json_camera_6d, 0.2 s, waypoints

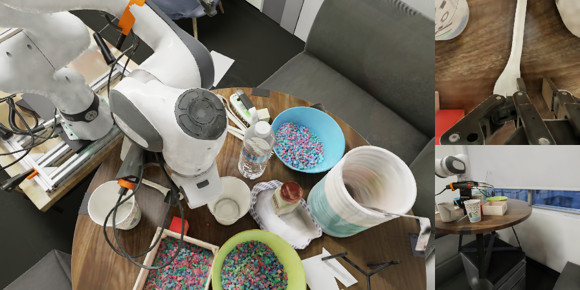R -93 91 666, -22 38 90, 29 -85 43, 26. Camera 651, 1 -45 -89
{"arm": {"position": [-0.093, 0.091, 0.666], "rotation": [-0.933, -0.353, -0.076, 0.288, -0.855, 0.432], "gripper": 0.026}}

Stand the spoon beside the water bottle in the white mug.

{"arm": {"position": [-0.090, 0.086, 0.668], "rotation": [-0.944, -0.316, -0.095, 0.246, -0.866, 0.436], "gripper": 0.026}}
